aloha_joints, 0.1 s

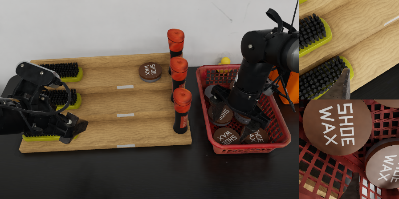R joints 20 115 -87 8 70 67, 350 -149 58, -11 13 -99, -78 -63 1, 73. L joints -2 73 -46 -35 34 50, 326 219 154, 54 -33 -77, -52 -85 0, 82. Camera 0 34 569, 66 2 -75, -3 -100 -4
[-0.028, 1.282, -0.807, -0.613, 0.590, 0.874, 0.82, 0.343, 2.008, -1.515, 0.140, 1.220, 1.171, 0.74]

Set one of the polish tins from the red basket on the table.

[0.076, 1.154, -0.714, -0.612, 0.648, 0.879, 0.83, 0.337, 2.020, -1.519, 0.152, 1.230, 1.161, 0.74]
